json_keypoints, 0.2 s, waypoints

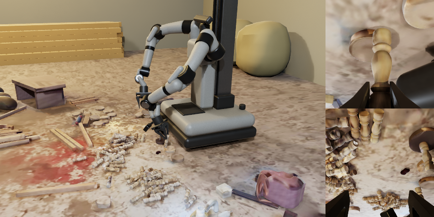R 334 -139 201, 14 44 -89, -96 29 0, 54. L 293 186 123, -37 30 -88, -69 -72 4, 18. Camera 833 1718 890, -30 -89 -34, -95 32 0
{"right": {"points": [318.1, -191.9, 307.2, 369.9, -149.2, 201.0, 298.9, -127.9, 200.9]}, "left": {"points": [337.3, 149.4, 228.7, 279.7, 171.8, 124.1, 306.1, 199.7, 122.6]}}

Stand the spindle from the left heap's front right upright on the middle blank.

{"right": {"points": [321.3, -190.1, 309.2, 373.8, -147.1, 203.3, 301.5, -126.0, 202.8]}, "left": {"points": [327.6, 97.6, 221.4, 271.5, 139.7, 123.3, 288.7, 156.0, 123.3]}}
